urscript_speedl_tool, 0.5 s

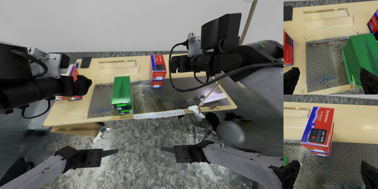R 190 262 342, -12 64 76, 99 1 15, 94. L -257 257 222, 7 64 76, 100 -1 -8, 94. Camera 566, 1 85 53, 100 -1 0

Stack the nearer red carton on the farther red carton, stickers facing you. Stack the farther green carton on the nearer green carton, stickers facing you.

halt
